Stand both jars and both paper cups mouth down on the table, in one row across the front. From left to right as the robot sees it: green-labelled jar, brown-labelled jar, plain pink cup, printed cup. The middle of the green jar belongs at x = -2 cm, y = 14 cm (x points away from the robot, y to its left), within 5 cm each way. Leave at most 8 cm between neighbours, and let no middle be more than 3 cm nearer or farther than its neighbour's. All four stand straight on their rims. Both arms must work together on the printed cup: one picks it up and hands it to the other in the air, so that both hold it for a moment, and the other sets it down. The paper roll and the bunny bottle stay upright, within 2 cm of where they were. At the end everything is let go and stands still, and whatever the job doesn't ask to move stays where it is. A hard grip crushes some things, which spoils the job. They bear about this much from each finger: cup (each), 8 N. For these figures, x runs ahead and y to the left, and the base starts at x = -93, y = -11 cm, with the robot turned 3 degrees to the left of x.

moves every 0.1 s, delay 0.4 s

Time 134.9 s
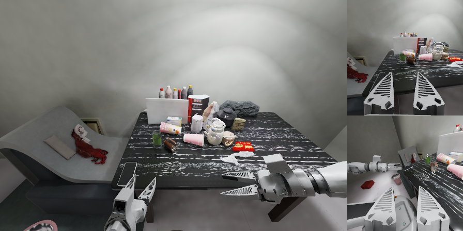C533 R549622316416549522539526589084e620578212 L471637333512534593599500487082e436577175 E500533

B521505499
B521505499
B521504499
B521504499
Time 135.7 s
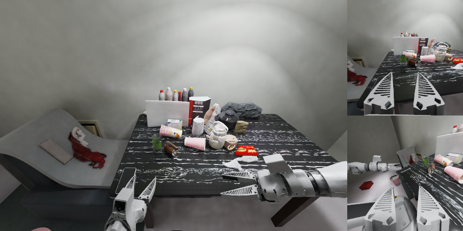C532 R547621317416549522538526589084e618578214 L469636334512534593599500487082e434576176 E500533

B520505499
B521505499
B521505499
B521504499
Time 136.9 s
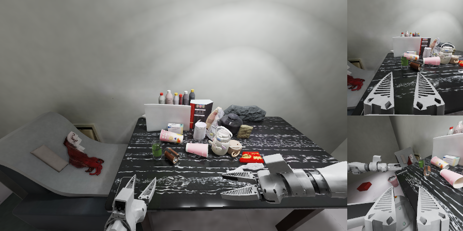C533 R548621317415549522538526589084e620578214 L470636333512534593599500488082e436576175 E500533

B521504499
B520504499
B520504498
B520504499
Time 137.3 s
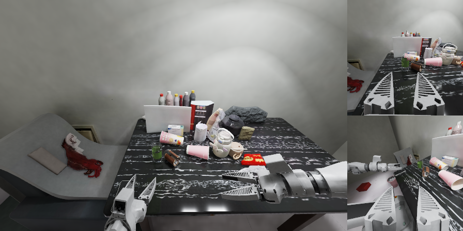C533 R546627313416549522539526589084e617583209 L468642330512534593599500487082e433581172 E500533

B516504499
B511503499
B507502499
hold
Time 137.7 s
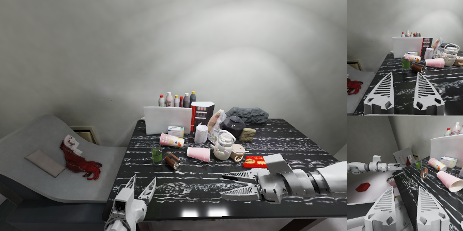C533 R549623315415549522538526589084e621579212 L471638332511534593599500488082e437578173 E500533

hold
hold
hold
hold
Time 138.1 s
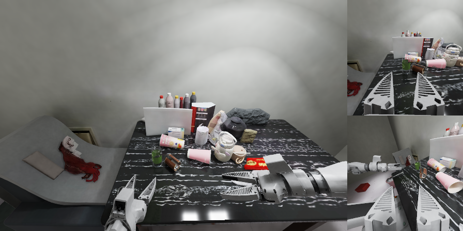C533 R548623320416549522538526589084e619579217 L470638337512534593599500488082e436578179 E500533

L501501506
L502501511
L505504523501501500500
L507506533502501499500
L509507542
L510509547501499499500
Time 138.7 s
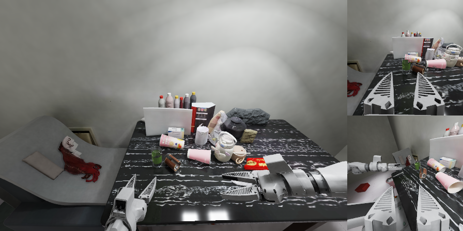C533 R548623320416549522538526589084e619579217 L470638338512534593599500488082e436580180 E500533

L509508542
L505508535500498501500
L503506524
L502503516
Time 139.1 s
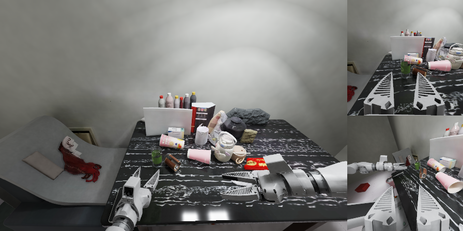C533 R548623320416549522538526589084e619579217 L473642351513532594599499487082e438590190 E500533

L500501508
L500501503
hold
hold
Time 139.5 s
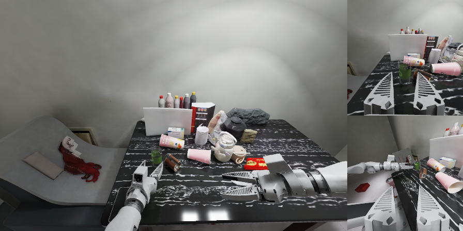C533 R548623320416549522538526589084e619579217 L476645362511532594599499488082e441598200 E500533

hold
hold
hold
hold
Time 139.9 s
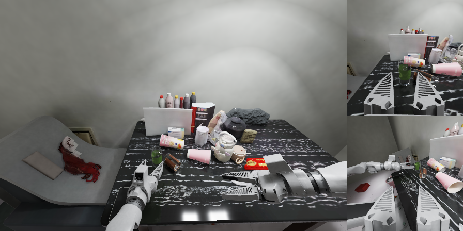C533 R548623320416549522538526589084e619579217 L476645364511532594599499489082e441600202 E500533

hold
L500502506
L500504513499499501500
L501507525
L503510534
L502509533
L502506529
L502504520
L501502513
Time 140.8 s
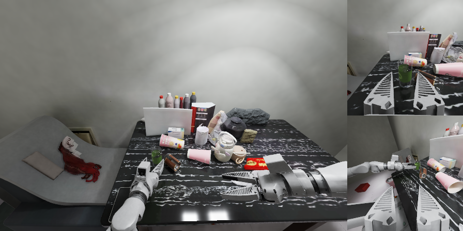C533 R548623320416549522538526589084e619579217 L476648371510534594599500489082e443603208 E500533

L501500506500500499495
L501499502500500499495
L500500500500500499493
L500500500500500499493
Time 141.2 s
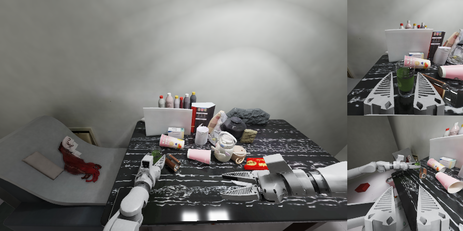C533 R548623320416549522538526589084e619579217 L477651381510533594599501490082e444607218 E500533

L501499500500500499493
L501499500500500499493
L500499500500500500493
L500499500500500500493
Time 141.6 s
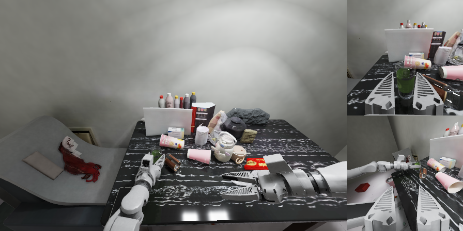C533 R548623320416549522538526589084e619579217 L477651381509534594599501490074e444607219 E500533

L500500500500500500493
L500500500500500500493
L500500500500500500495
L500500500500500500507
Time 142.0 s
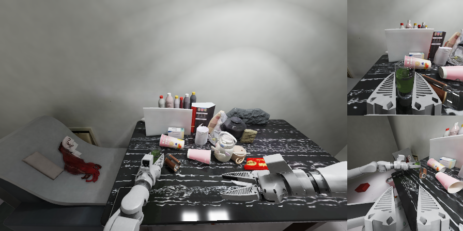C533 R548623320416549522538526589084e619579217 L477651382510534594599500490064e444607219 E500533

hold
hold
hold
hold
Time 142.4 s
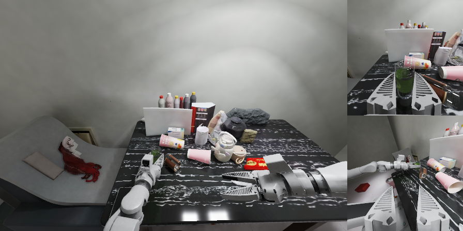C533 R548623320416549522538526589084e619579217 L477651382510534594599500490063e444607219 E500533

L499497493
L499494486
L496491469
L494488456
L491491446
L489493442
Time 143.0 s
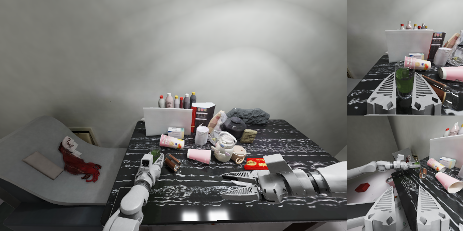C533 R548623320416549522538526589084e619579217 L477650380509533594599500490063e444606216 E500533

L488501447
L490508453
L494512465
L497515474
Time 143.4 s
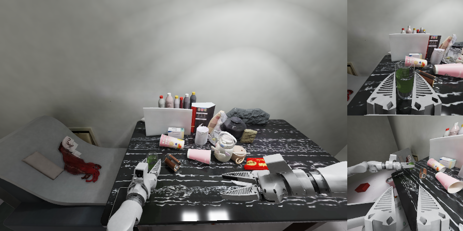C533 R548623320416549522538526589084e619579217 L474645364509533594600500490063e441599202 E500533

L499513486
L500511495
L500505499
hold
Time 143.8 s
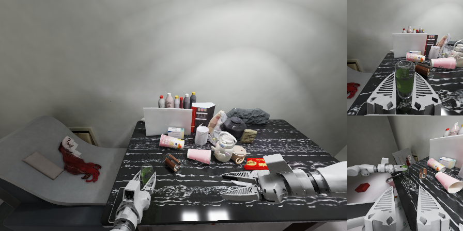C533 R548623320416549522538526589084e619579217 L470648348509533594599500490063e438589189 E500533

hold
hold
R498494502499501500500 L499499500500500499522
R496487504497502499500 L499499500500500499522
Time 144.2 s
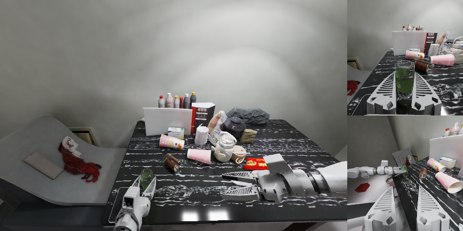C533 R548623320416549522538526589084e619579217 L470651345510534594599500490063e438588188 E500533

R485485512494506498500 L500497495500500500513
R475488519491509497500e511495524 L500495491
R469494523489509495500e512499540 L497487482
R467502524488508493500 L494479475
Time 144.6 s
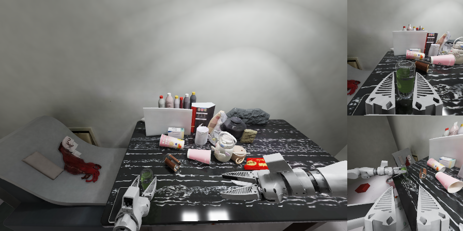C533 R548622321416549522539527588084e620579218 L470651345510534594599500490077e437588188 E500533

R472502527491506492500 L491470475
R477501529494505492500 L491464478
R481500530495504493500 L493469483
R483500530496504493500e506483555 L495476487
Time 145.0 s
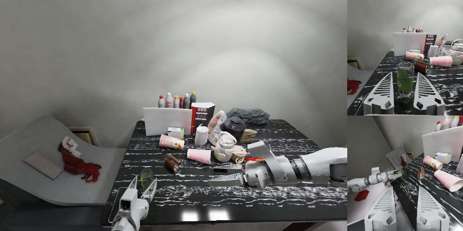C533 R537619328421556524551539577084e623579229 L469647341510533594599499490084e437584184 E500533

R484500531497503493500e507476554 L497484491
R489502535498504491500 L498491494
R485499537498503491500 L499498496
R479499535498501491500e477494562 L500501497
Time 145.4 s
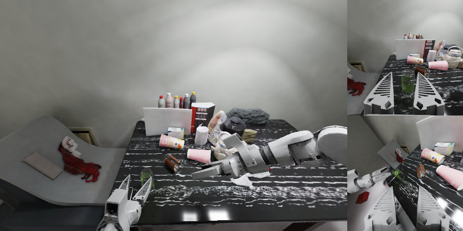C533 R527623335427566521559544568084e622582250 L466634335509532594600500490084e435573176 E500533

R475500538498501489500e472488566 L501502498
R475500544499501488500 L501503498
R472502545500499486500 L501503498
R469509539499497483500e445471568 L501503498
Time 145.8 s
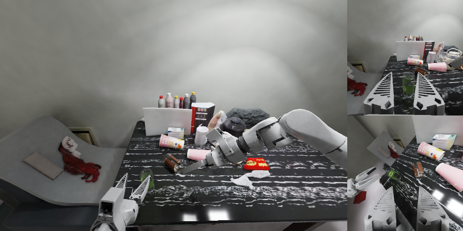C533 R519628343437576517567543561084e620579271 L464628333509533594600500490084e434569174 E500533

R469511540501495479500e435461566 L500502498
R470507546504494477500 L500501499
R472507538506492476500
R475510528506491475500
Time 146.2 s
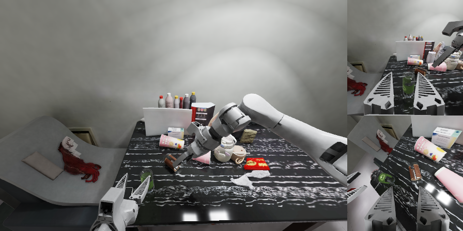C533 R510635354452587511574533558084e605575296 L464628333509533594600500490084e434569173 E500533

R481507518506492478500e427467514
R486504512507493482500e443472504
R489496511507496489500
R493498505505497493500
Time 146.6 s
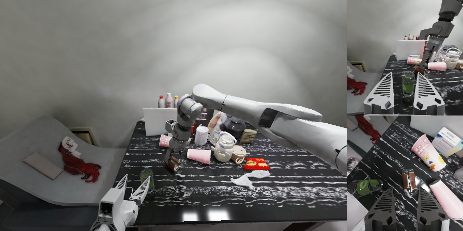C533 R500645370488599511576502565084e573561318 L464629332510534594599500490084e434569173 E500533

R498499502502499496500
R499499501e496493501
Re501493502
R498498501
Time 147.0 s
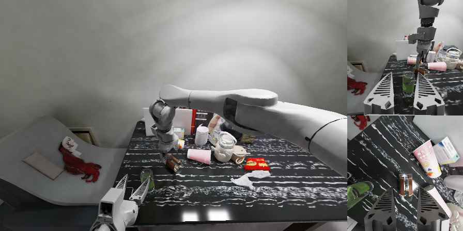C533 R496648374510598518568480570084e551553320 L464629332510534594599500490084e434569173 E500533

hold
hold
hold
hold
